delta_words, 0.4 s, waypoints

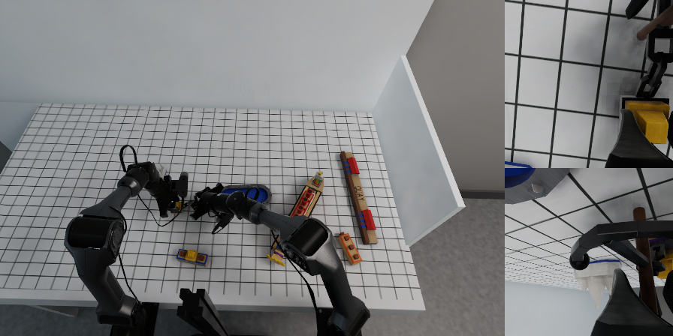R -175 918 465, -65 64 41, -55 -3 -83, 34. L -247 943 458, 24 97 2, 7 1 -100, 30. Camera 988, 1 84 54, 100 -2 0

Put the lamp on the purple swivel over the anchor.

R right 44 up 42 near 28 tipaway 0 open 1 L right 0 close 11
